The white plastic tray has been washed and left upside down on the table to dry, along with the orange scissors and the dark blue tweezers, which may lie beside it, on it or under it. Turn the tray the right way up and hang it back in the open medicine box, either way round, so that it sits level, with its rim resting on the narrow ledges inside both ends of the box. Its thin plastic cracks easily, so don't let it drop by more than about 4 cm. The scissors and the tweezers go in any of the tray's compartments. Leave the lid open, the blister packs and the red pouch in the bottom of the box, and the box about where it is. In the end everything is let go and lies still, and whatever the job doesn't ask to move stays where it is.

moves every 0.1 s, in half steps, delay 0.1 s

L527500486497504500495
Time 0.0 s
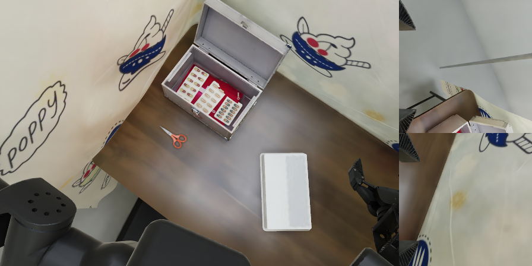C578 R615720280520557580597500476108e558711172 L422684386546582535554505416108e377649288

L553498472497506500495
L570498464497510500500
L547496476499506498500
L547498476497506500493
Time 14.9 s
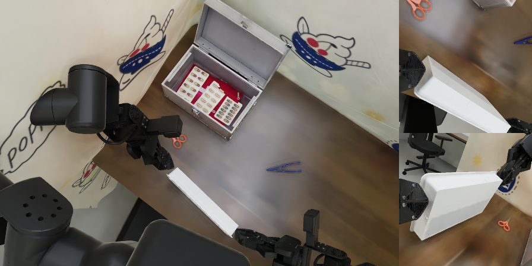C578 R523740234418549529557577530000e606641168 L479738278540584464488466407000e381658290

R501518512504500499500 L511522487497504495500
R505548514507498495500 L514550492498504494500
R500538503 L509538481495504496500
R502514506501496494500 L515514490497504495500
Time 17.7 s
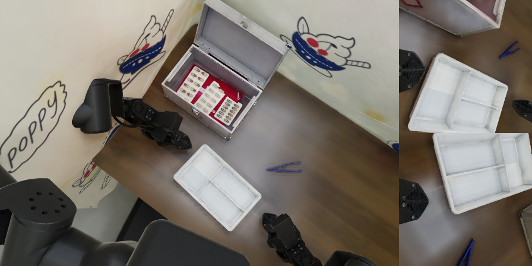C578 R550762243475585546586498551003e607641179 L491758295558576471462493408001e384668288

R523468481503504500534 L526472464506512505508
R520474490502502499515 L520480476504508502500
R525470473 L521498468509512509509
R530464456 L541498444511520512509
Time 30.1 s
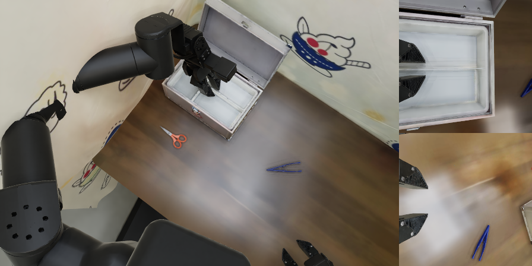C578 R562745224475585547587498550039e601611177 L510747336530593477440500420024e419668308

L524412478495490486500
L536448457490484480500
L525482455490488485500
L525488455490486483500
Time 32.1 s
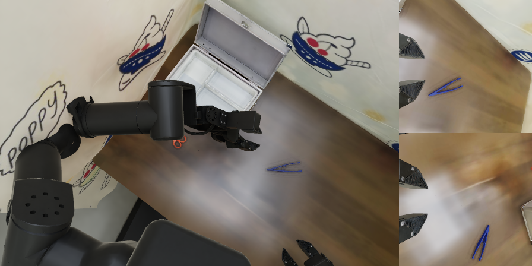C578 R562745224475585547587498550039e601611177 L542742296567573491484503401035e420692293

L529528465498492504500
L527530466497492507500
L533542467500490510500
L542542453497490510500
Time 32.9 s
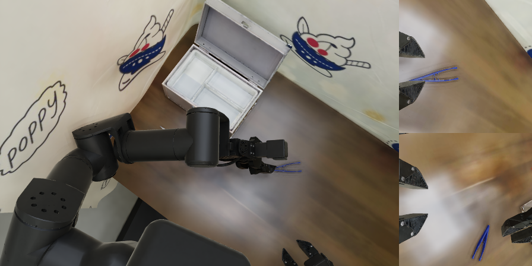C578 R562745224475585547587498550039e601611177 L555756284561580499497501400037e440703282

L514522482499496506500e523498498
L513516491
L513510491500498503500
L510510490
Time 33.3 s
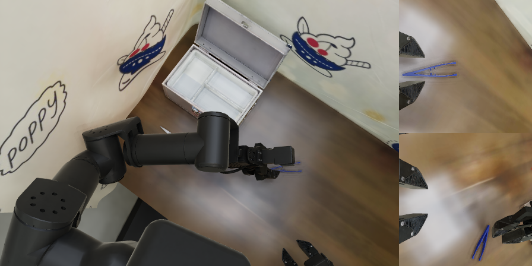C578 R562745224475585547587498550039e601611177 L557759281558581500499500400037e445704280

L510510490500498503500
L507512493500496503500e513492508
L507510490e514490512
L504508502502498503500
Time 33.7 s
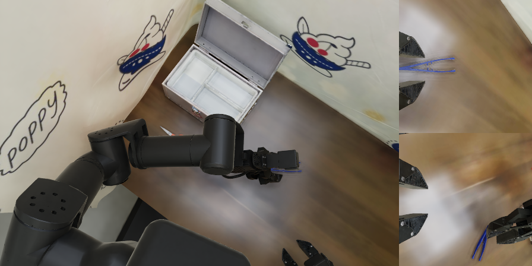C578 R562745224475585547587498550039e601611177 L559761278557582500501500400037e447704279

L501506502
L503500498
hold
hold
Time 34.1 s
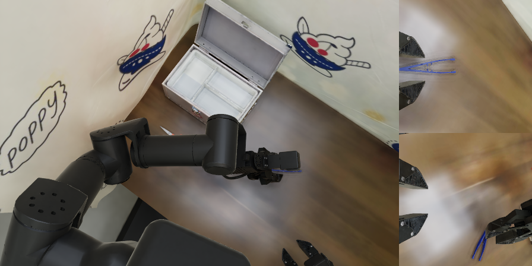C578 R562745224475585547587498550039e601611177 L560762278556583502502501400037e448704280

L504518502498494501494
L506536505498488501494
L504536502500492500495
L500524500e496496508
L499512498500500500468e498492514
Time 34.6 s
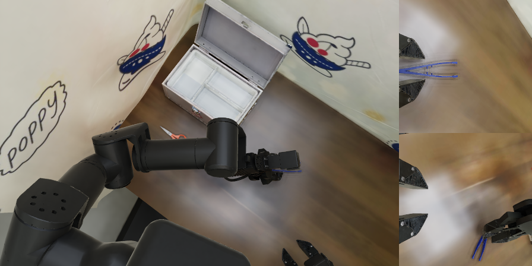C578 R562745224475585547587498550039e601611177 L561767279556583504507500400033e449705278

L496508508501500502468
L500502503500500500477
L498500501500500500488
L498502501500500500488
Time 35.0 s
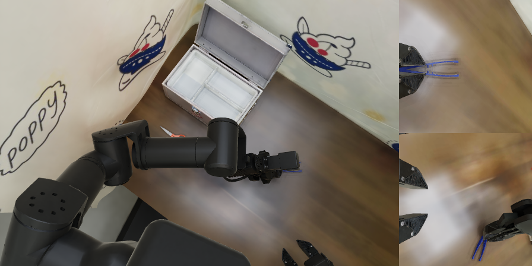C578 R562745224475585547587498550039e601611177 L561768279556583504507500400013e449704279

L498502501500500500488
L498454501
L498406501
L511420505
L511466505e507492510
Le499494508
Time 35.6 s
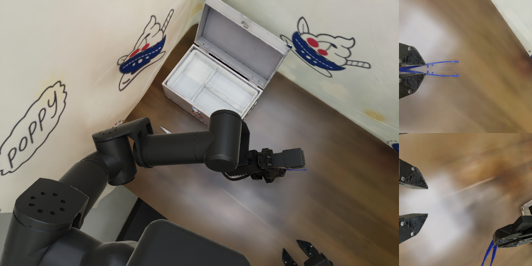C578 R562745224475585547587498550039e601611177 L561756279556583504507500400013e450703279

L499502506
L498502504
L498502504
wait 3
L476466525500510500490
L451430545500520497490
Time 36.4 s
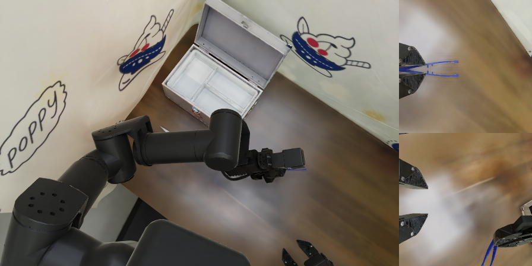C578 R562745224475585547587498550039e601611177 L560755279556583502505499400013e449701282

L442408571504520495490
L444408570504522495490e434410597
L450428560503520498490e434404587
L451450562506518498490
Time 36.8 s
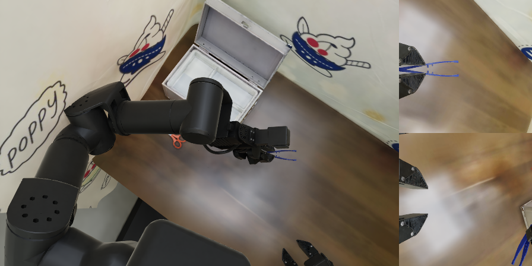C578 R562745224475585547587498550039e601611177 L549740289558581493490498401013e438689297

L452464549503518498490
L466478534502512499490
L464488536502512499490
L455494540500518497490
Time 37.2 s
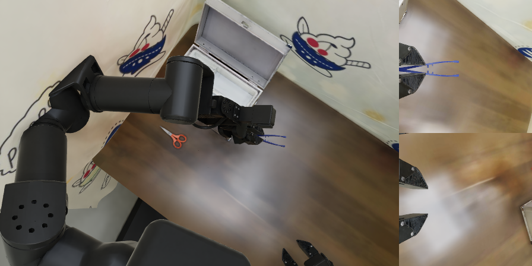C578 R562745224475585547587498550039e601611177 L541733298558580487479499402013e426676305

L442496556502518499490
L460498536500512500490
L461500538500512500490
L454500543499518498490
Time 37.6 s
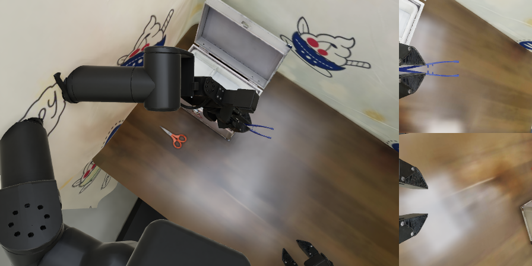C578 R562745224475585547587498550039e601611177 L532732305557579480467500405013e416669307

L443502558502518499490
L462502540502512499490
L461502538500512500490
L454500543499518498490
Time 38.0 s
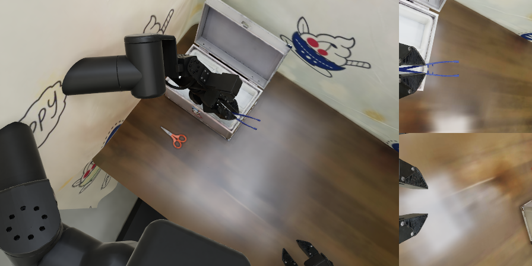C578 R562745224475585547587498550039e601611177 L523732313556579473456500410013e409664307

L441502559499518498490
L460502541499512498490
L464514538500510500490
L458524537499516498490
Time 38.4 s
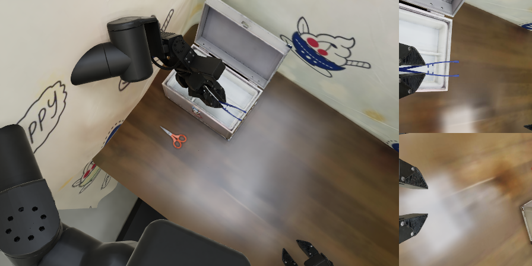C578 R562745224475585547587498550039e601611177 L514732322553578466446500416013e406663306

L459528539498512501490
L478544521
L498554504
L499556496
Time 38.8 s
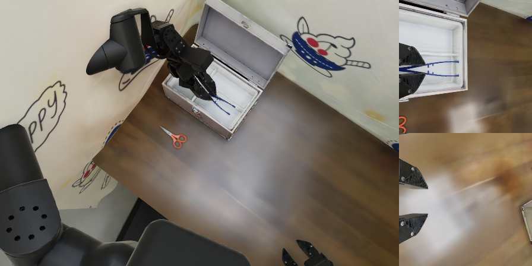C578 R562745224475585547587498550039e601611177 L509738328551577462440500420013e407664306

L499546496
L500524497499500498514
L500510497499500498506
hold
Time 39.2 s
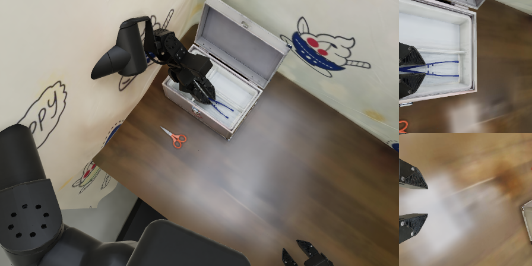C578 R562745224475585547587498550039e601611177 L508745328551577462440500420014e409667305

hold
hold
hold
L502458499
L502418499
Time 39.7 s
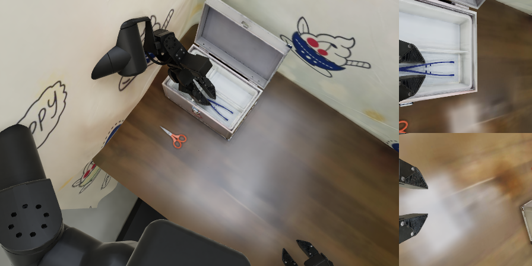C578 R562745224475585547587498550039e601611177 L508744327551577461440499420020e408667305

L502432506
L502472506e496500498
Le500508497
hold
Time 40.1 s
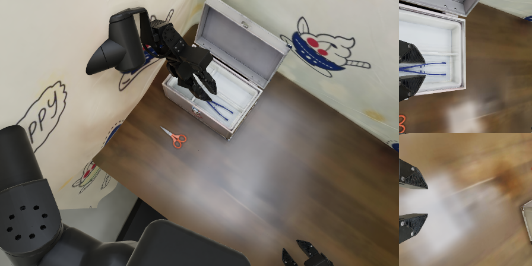C578 R562745224475585547587498550039e601611177 L508735328551577462440500420020e406664305

hold
hold
L477502482509502513504
L452502468519502526500
L442498463524504530507
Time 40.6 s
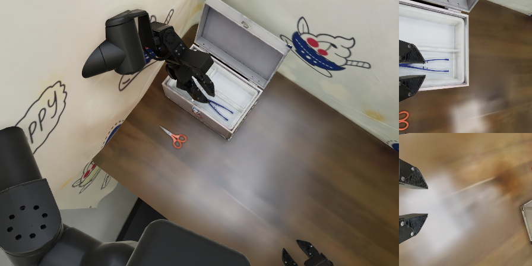C578 R562745224475585547587498550039e601611177 L505735326546582465440499420021e405663305

L442500463524504530506
L441506459524504530508
L439510455522504531506
L441524456517502527509
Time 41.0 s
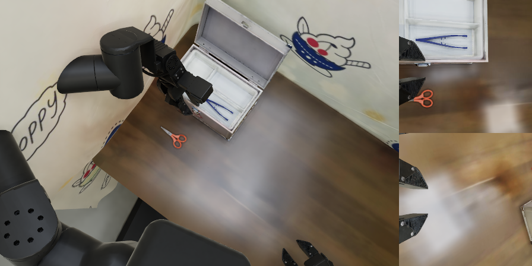C578 R562745224475585547587498550039e601611177 L493736318526594480439500421028e400658304

L448536458513500525506
L457534467508500521500
L473544473506502515500
L478560483507500513500
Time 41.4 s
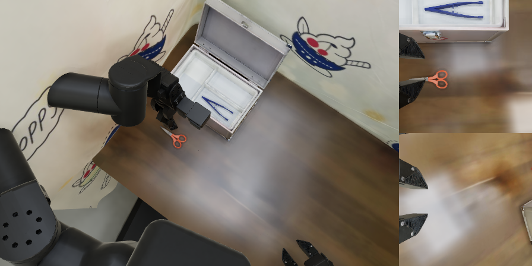C578 R562745224475585547587498550039e601611177 L484743312510599488439497421034e400658304

L476568480505500511500
L482548486503500508500
L487538492505502507506
L492538499508502504506
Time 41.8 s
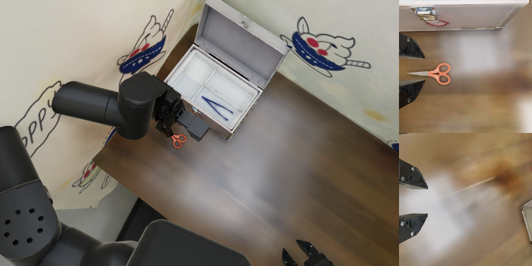C578 R562745224475585547587498550039e601611177 L481753309504600492439497421035e403662305

L489538495505502504500
L489532495503502505500
L492524499505502504500
L493520497e502516496
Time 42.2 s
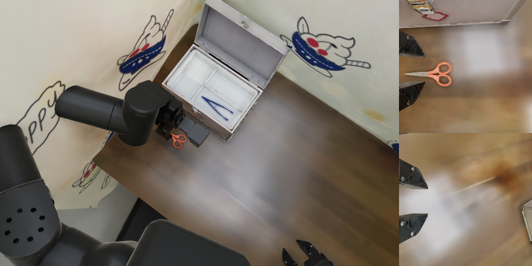C578 R562745224475585547587498550039e601611177 L479759309502600497438499421040e405664305

L493518497502502503500
L495516496
L496516498504500502500
L494516499
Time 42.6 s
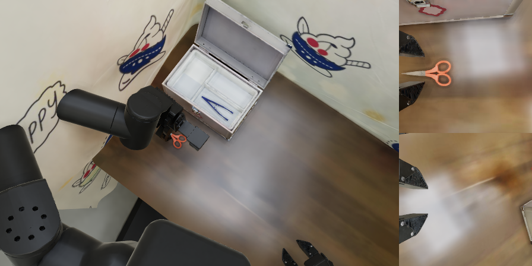C578 R562745224475585547587498550039e601611177 L479762309501600499437499422040e405666304

L497512495
L497506500
hold
hold
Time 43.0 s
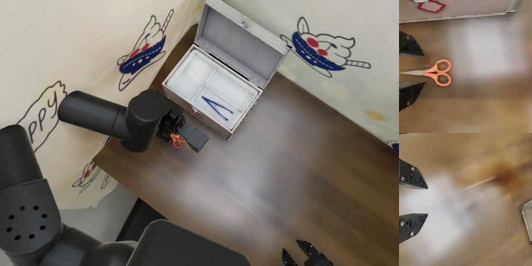C578 R562745224475585547587498550039e601611177 L478764309500600500438500422040e406668304

hold
L495518496500504500491
L491534491500506500491
L489534491501502502493
L492526496
L499512498500500500468
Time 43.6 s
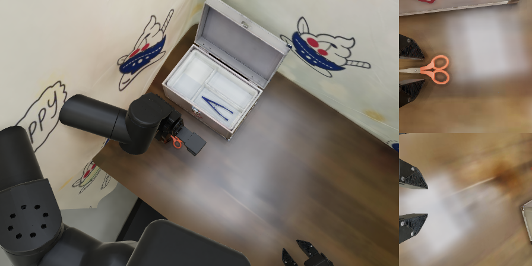C578 R562745224475585547587498550039e601611177 L477769308500600501436501423032e406669303

L499504498498500501468
L500500500498500501477
L500500500500500500486
L500500500500500500486
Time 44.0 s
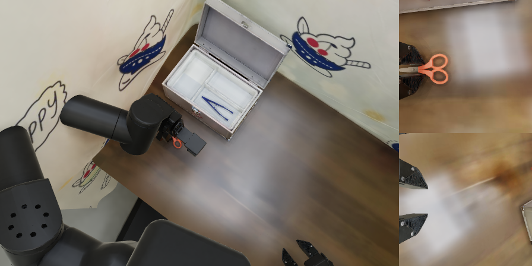C578 R562745224475585547587498550039e601611177 L477770308500600500436500423015e406669303

L500500500500500500486
L498460501
L500414500
L503430508
L506476508
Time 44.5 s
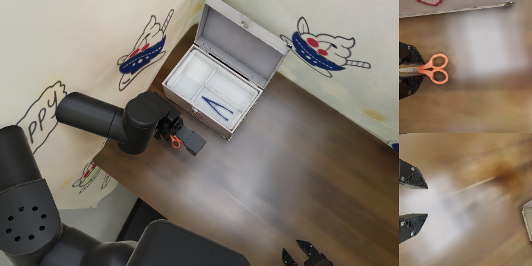C578 R562745224475585547587498550039e601611177 L477761307499600499436499424016e405666304

hold
hold
L500500500
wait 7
L509456506
L519412513498500497490
L533388526498500494490
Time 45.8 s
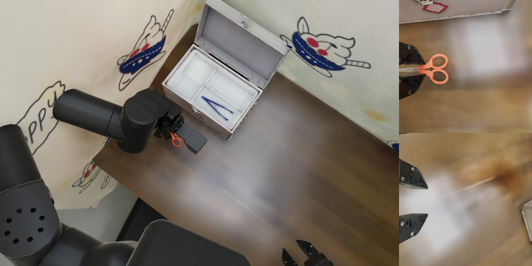C578 R562745224475585547587498550039e601611177 L478755307499600499436499424016e405663305

L535388532
L546416536500498493490
L558444540499498491490
L553462540495498493490
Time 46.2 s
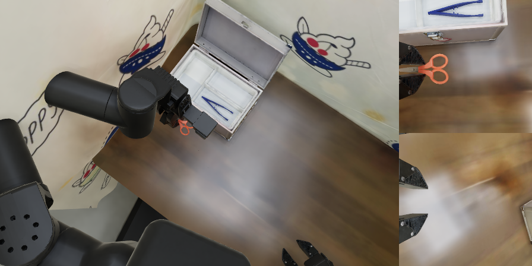C578 R562745224475585547587498550039e601611177 L485737312503600497436499423015e407656308

L559474541495498493490
L563486546497498492490
L564492545494498492490
L537496528497498495490
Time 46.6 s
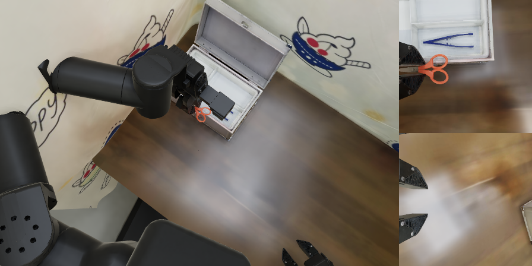C578 R562745224475585547587498550039e601611177 L497733320508599493437500423015e414656310

L537498528497496495490
L550498533495498493490
L563496543494498492490
L537496528
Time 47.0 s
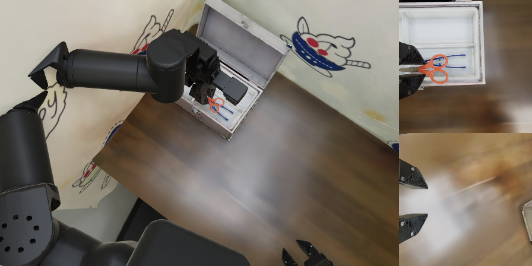C578 R562745224475585547587498550039e601611177 L507733327512599491438500422015e421657312

L536498526497498495490
L550498533495498493490
L562498542495498493490
L550522536495498496490
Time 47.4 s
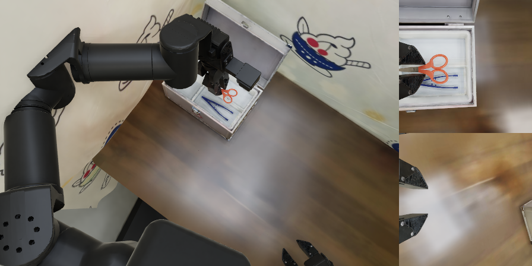C578 R562745224475585547587498550039e601611177 L516733333516598488438500421015e428659312

L539546526495498496490
L518560512e525538490
L504558502e510536490
L499546498
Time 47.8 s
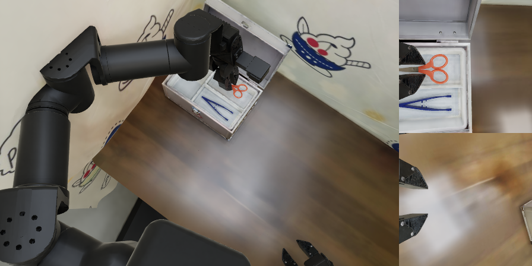C578 R562745224475585547587498550039e601611177 L523741338518597486439500421015e436663311

L500536500
L498520501500500500514
L499508498500500500506
hold
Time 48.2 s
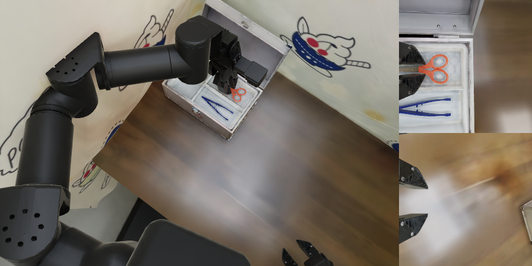C578 R562745224475585547587498550039e601611177 L523747337518597486439500421017e437666310

hold
hold
hold
L498454501
L496408501
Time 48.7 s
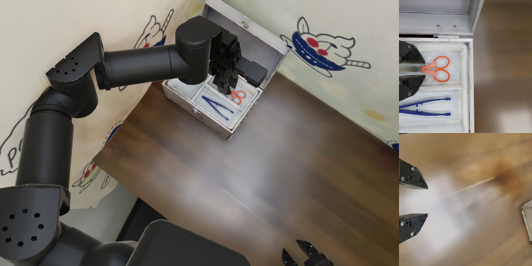C578 R562745224475585547587498550039e601611177 L522746337518597485439499421019e436665311

L481382504502500499515
L461386501502500499514
L442398497502498499527
L436400497502500499521
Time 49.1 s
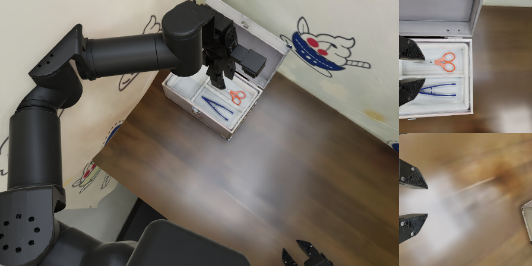C578 R562745224475585547587498550039e601611177 L517726336518597485439499421033e429658313

L461438501502500499514
L491474504502500499505
hold
hold
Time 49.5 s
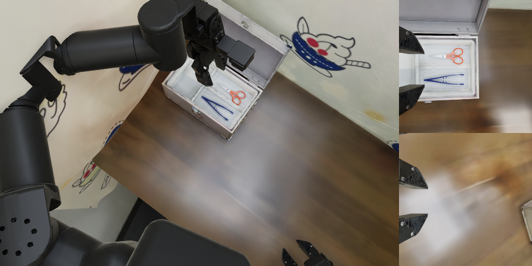C578 R562745224475585547587498550039e601611177 L510716336518597486439500421049e422653313

hold
hold
hold
hold
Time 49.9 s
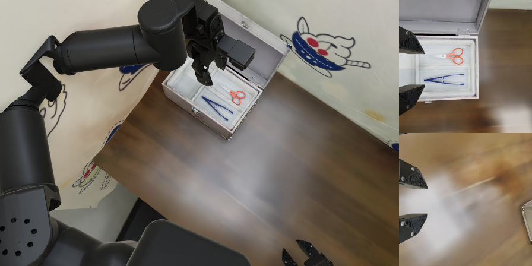C578 R562745224475585547587498550039e601611177 L510716336518597486439500420049e422652313

hold
hold
hold
hold
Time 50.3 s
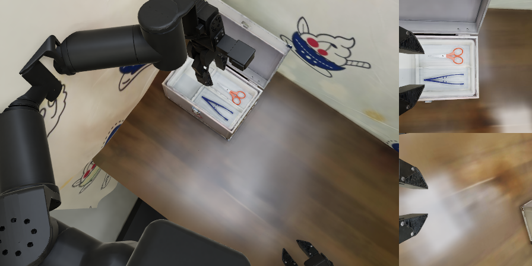C578 R562745224475585547587498550039e601611177 L510716336518597486439500421049e422652313

hold
hold
hold
hold
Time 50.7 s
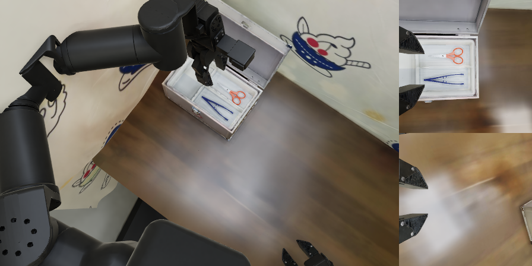C578 R562745224475585547587498550039e601611177 L510716336518597486439500421049e422652313

done
